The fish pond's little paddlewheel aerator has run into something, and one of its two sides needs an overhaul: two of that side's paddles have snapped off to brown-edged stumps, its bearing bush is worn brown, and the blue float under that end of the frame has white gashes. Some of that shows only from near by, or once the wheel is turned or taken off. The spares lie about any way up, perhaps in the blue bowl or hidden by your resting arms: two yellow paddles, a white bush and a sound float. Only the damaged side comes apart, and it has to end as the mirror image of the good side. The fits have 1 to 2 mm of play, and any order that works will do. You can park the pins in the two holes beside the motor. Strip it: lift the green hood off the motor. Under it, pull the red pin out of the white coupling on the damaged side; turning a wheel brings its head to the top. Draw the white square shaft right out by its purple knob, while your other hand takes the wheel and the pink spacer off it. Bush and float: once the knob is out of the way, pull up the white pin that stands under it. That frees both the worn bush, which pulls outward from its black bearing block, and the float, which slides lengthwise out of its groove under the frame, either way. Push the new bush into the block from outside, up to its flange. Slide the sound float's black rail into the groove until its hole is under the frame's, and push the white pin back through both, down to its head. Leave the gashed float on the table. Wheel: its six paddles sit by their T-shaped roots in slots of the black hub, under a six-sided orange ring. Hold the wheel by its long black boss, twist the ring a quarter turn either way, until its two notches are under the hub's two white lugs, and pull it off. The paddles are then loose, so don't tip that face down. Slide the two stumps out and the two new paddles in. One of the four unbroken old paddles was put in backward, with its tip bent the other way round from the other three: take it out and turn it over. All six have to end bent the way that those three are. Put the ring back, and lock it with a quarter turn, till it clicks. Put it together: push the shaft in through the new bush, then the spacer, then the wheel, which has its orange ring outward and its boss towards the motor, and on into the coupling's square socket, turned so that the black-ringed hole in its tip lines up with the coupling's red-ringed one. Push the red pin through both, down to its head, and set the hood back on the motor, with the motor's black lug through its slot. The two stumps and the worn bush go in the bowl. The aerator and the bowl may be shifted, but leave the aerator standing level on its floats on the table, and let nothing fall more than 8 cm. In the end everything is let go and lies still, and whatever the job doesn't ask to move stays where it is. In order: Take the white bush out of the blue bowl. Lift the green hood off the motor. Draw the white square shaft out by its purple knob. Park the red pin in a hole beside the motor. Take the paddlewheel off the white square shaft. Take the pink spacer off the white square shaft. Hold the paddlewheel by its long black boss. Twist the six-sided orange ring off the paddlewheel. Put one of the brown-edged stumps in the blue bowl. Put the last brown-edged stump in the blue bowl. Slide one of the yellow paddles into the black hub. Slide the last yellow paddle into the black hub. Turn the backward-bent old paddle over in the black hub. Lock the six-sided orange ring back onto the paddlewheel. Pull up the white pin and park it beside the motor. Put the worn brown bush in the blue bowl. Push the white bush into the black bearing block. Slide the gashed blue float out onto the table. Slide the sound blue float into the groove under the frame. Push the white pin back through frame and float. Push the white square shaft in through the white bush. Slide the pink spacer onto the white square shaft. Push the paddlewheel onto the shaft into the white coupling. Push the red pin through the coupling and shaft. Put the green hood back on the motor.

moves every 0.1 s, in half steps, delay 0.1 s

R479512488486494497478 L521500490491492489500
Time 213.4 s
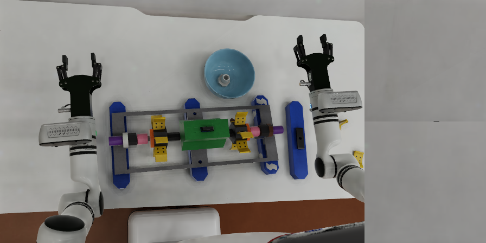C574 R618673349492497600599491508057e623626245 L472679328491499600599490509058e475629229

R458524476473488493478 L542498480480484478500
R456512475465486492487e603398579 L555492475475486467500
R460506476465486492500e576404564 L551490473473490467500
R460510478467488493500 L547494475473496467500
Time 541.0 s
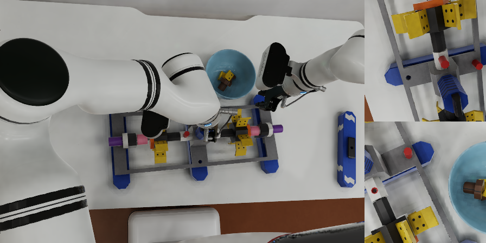C574 R587691311491599506530497595027e628583273 L550675287537593503514491599035e477569270

R441496510502520502500 L427494490507522509517
R443496508502520502500 L427496490507520509500
R443496506502520502500e461514504 L425498490507520509500
R441498504502518502500e459514504 L423500488507520509500e448496475
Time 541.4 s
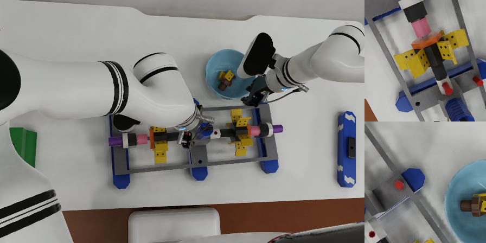C574 R577691313491599509546497589027e621584275 L537674284532595503531487594057e469566267

R464500500500510500500 L450500493503510506500e464502482
R462498498500510500500 L450500493504510504500
R454498499502520502500 L441498490506518505500
R442496496502520504500 L423500490507520509500
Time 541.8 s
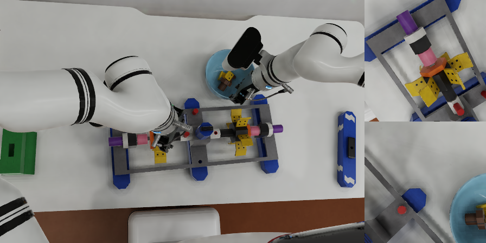C574 R569690314491599510558497582027e615585275 L525674282529596503543485589057e461565263

R462498498502510502500 L450500493503512506500
R463498492502510502500 L450500493503510506500
R455498485502518502500 L439500490505518507500
R444496478502520502500 L423500488507520507500
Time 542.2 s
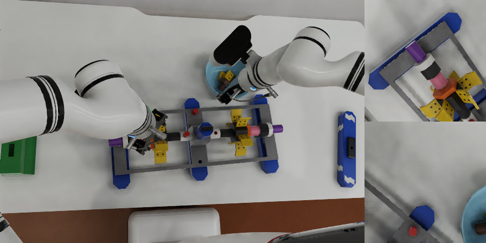C574 R561690313490599512568498573027e609585276 L514674281524597503554483583057e455563259

R463498486502510500500 L450500493504510504500
R467498472502508502500 L450500493503510506500
R462498458502518502500 L441500490505518507500
R451496447502518504500 L425500488507518507500e462492456
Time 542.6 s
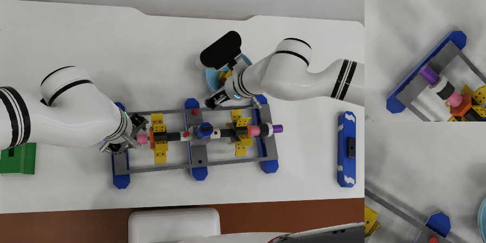C574 R553689308491599514578498563027e605584276 L502674279521598504565483574057e449560253

R467498468502508502500e486502499 L450500493504510504500e475498469
R487500489 L451502491503510506500
L441500492505518507500
L423502488507520509500
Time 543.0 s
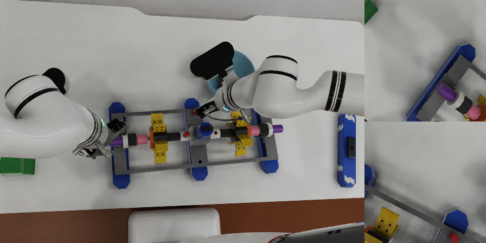C574 R548689303490598515581499558027e602584275 L491674277518598506574483565057e444559247

L451502491504508504500
L451504491504510504500
L441506492505518507500
L425510488505518509500
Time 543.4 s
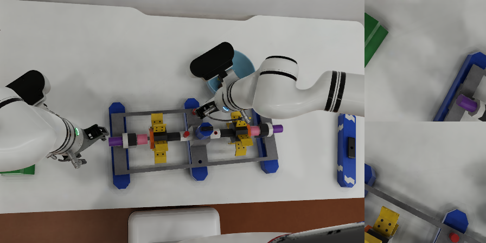C574 R548689303490598515581499559027e602584275 L479675275514599508582484554057e440556240

L452506493504510504500
L452510493504508504500
L441516492503518506500
L425522486503518510500
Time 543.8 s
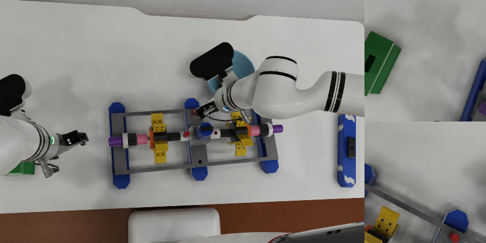C574 R548689303490598515581499559027e602584275 L468677273511599510589486543057e438556235

L453514491503508506500
L457518492504510504500e488514481
L444528492503518506500
L431536485501518508500
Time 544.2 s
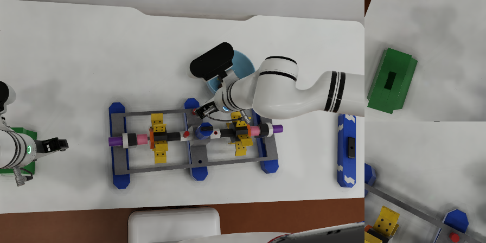C574 R548689303490598515581499559027e602584275 L457681272507599511594489532057e436557231

L463522492502510504500
L464528494502508504500
L454538493501518506500
L445544486501516508500
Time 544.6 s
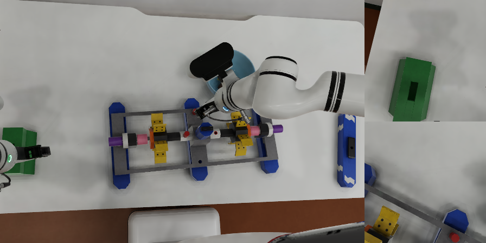C574 R548689303490598515581499559027e602584275 L447687270504599512598494520057e434561229

L467530491502510504500
L473524493500508504500
L474524497500508504500
L476524498502508502500
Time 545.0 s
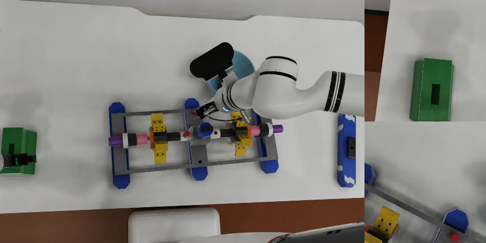C574 R548689303490598515581499559027e602584275 L439693268500599512599498511057e433566227

L482518496502506500500
L484514496500504502500
L488512499
L490512499500504502500
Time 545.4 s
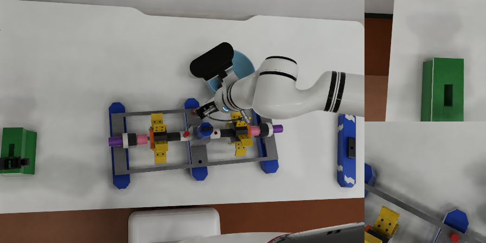C574 R548689303490598515581499559027e602584275 L434696268499599513600500506057e432569226

L490510497500504502500
L490510499502504500500e497514490
L488510499502504500500e497516488
L492508495
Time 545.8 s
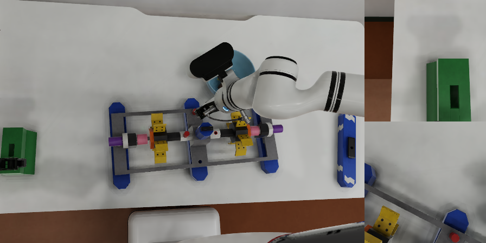C574 R548689303490598515581499559027e602584275 L432698268499599514600501503057e432571225

L500506496
hold
hold
hold
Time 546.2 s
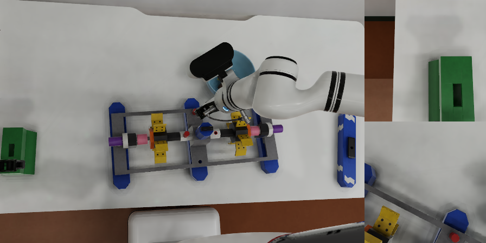C574 R548689303490598515581499559027e602585275 L432698267499599514600501503057e432572225

hold
R498530504
R495554508
R494560501
R492538497
R494532499
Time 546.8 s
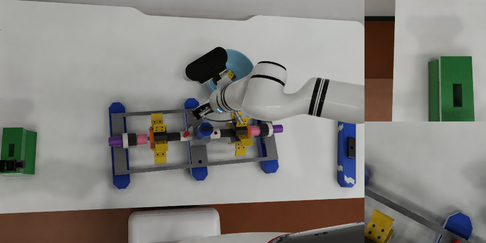C574 R548699304491598515581499559027e599591273 L432699267499599514600501503057e432572225

R494530503
R496530500
R494524497
R496520500
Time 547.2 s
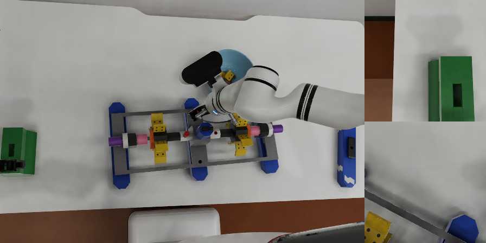C574 R547703305491598516581498559027e596595271 L432699267499599514600501503057e432572225

R496516500
R496514500
R496514500
R494514499
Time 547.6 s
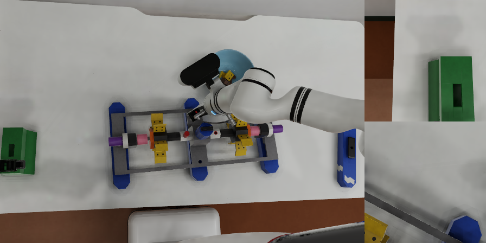C574 R547707306491598516581498559027e595597270 L432699267499599514600501503057e432572225

R496512498
R496506498
hold
R498500500500500502494
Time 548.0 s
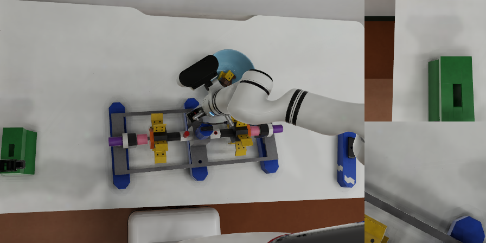C574 R547709306491598515581498559027e594599269 L432699267499599514600501503057e432572225

R496500500500500502494
R500498502500502502488
R500498502500502500488
R500498502500500500489
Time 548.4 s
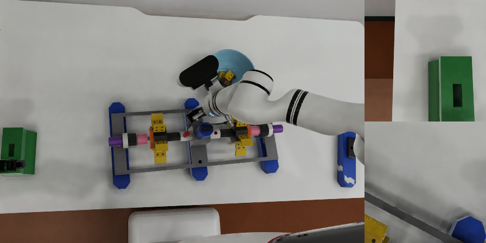C574 R546709305490598515581499559016e594599269 L432699267499599514600501503057e432572225

R498500500500500500492
R498500500500500500495
R498500500500500500495
R498500500500500500504
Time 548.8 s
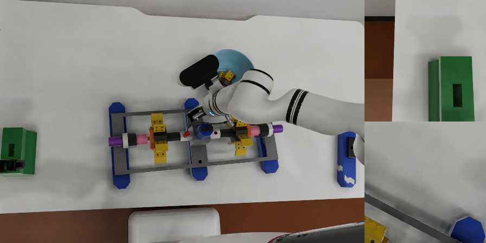C574 R546709306490598515581499558013e594599269 L432699267499599514600501503057e432572225

hold
hold
hold
R500482498
R500466498
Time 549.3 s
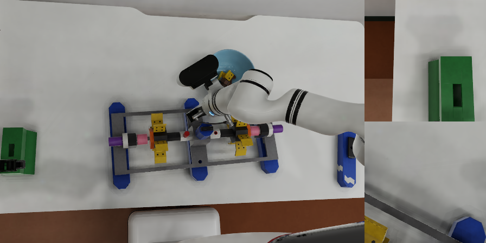C574 R546708305490598515581499558013e594598269 L432699267499599514600501503057e432572225

R501456506
R501456506
R528462517500488500500
R555468530500478498500
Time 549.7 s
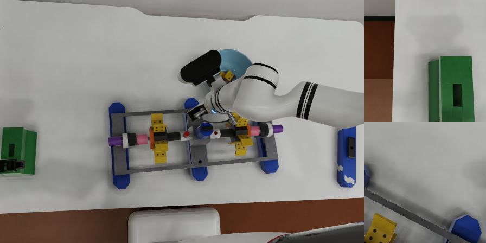C574 R546700305489598514579500561013e597593272 L432699267499599514600501503057e432572225

R559478532500486498500
R552482517500480500500
R554484507498468500500
R552480503498466500500
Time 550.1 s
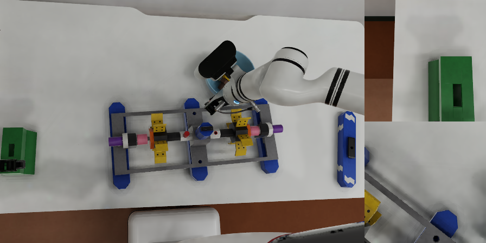C574 R556696308488598512566499575013e607589274 L432699267499599514600501503057e432572225

R543478494498466500500
R532478483498464500500
R530480481500466500500
R525480476500464500500
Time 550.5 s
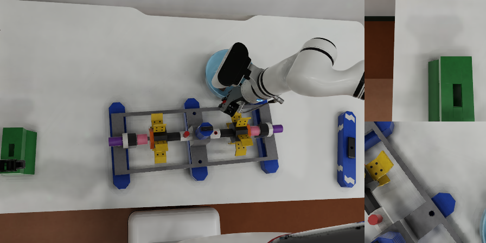C574 R563691306485599507542500591013e616586275 L432699267499599514600501503057e432572225

R523478476498464500500
R513478471498464500500
R505480466500464500500
R488484459500468500500
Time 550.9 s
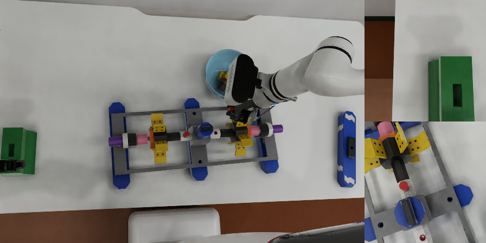C574 R565687300484599502515500599013e622583275 L432699267499599514600501503057e432572225

R480488462500476500500
R477490468500478502500e496506500
R484494476500484500500e498508500
R490510481500490500500
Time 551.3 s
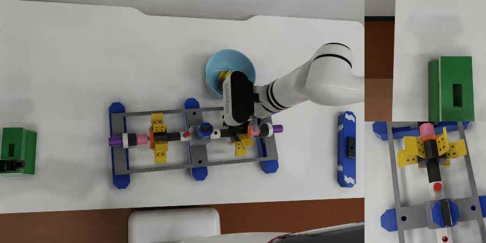C574 R561684293482598499497500600013e622583275 L432699267499599514600501503057e432572225

R493518487500494500500
R493518489500496500500
R495516491
R497516494500496500500
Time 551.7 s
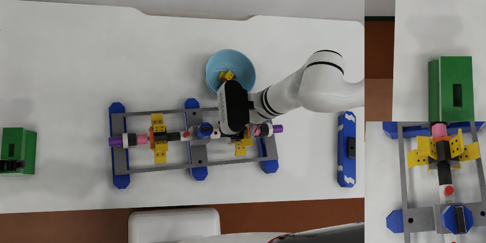C574 R559687290482598499493500600013e620585275 L432699267499599514600501503057e432572225

R497516494
R497514494500498500500
R497512494
R500508498
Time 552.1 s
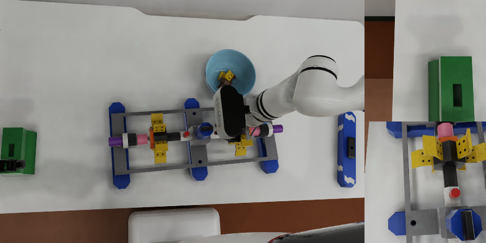C574 R558689289482598498490500600013e619586275 L432699267499599514600501503057e432572225

R502504498
hold
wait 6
R502506502
R502510502
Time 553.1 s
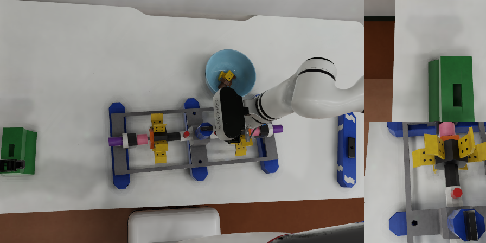C574 R558690289482598498491500600013e619587275 L432699267499599514600501503057e432572225

R500508502
R498504498
R498504498
R498506498
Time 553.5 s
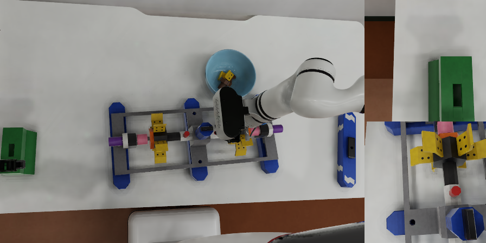C574 R558691289482598498491500600013e619588274 L432699267499599514600501503057e432572225

R498508500
R498508500
R498508498
R498508498
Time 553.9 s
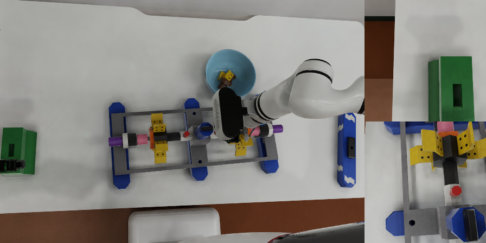C574 R558693289482598498491500600013e619588274 L432699267499599514600501503057e432572225

R500512498
R500514500
R498514500
R498516500
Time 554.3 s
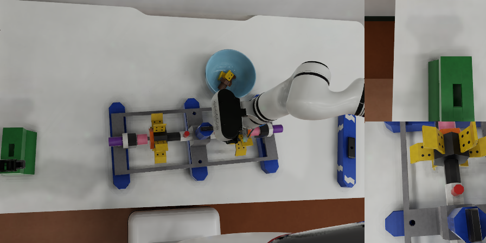C574 R558695289482598498491500600013e618590274 L432699267499599514600501503057e432572225

R498516500
R500516498
R498510498
R498504500
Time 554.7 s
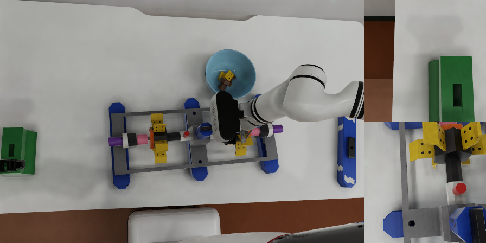C574 R558698289482598498491500600013e618592273 L432699267499599514600501503057e432572225

hold
hold
R498500500500498500514
R498500500500498500511
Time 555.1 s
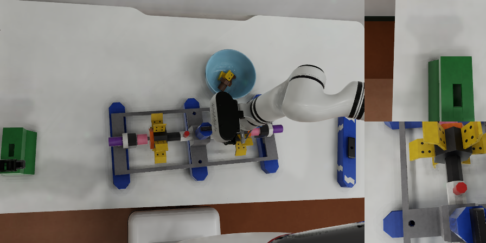C574 R558698289482598498491500600015e618592273 L432699267499599514600501503057e432572225

R498500500500498500507
hold
hold
hold
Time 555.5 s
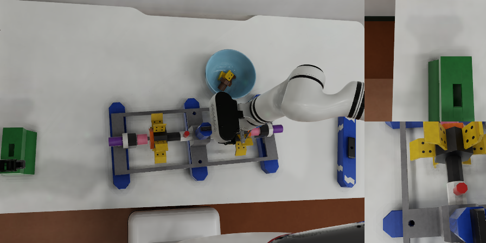C574 R558698289483598498490500599024e618591273 L432699267499599514600501503057e432573225

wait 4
R506472501 L500518524
R514444501 L499536548
R515442508 L505536551
R537454510 L507536531
R556458506 L503538514
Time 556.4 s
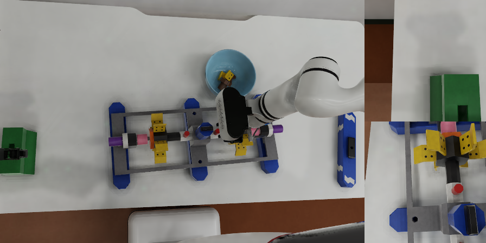C574 R560689289482598498489500599024e622586274 L431704274498599514600501503057e434580229

R567460509 L505538511
R570464507 L505528509
R572468507 L504518504
R576470506 L502514504
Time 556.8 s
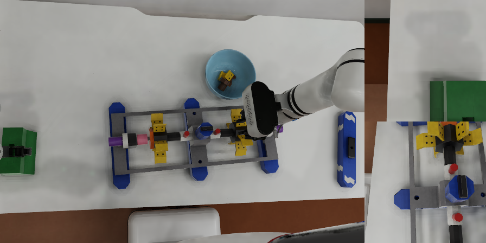C574 R571681289482598498488500599024e632580272 L431711276499599514600501503057e436586231

R548480505 L502508502
R550484503 L502504500
R560482500
R580480504e558488466
